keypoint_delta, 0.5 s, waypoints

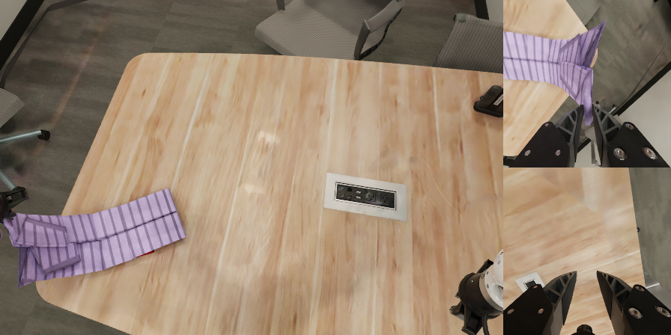R 421 818 116, 0 100 0, -53 0 -85, 33. L -552 794 289, -22 97 10, -86 -14 -49, 12. Camera 1054, 0 89 46, 100 0 0

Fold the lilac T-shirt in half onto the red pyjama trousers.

R500500500503500504498500496 L527508522498497501477496489
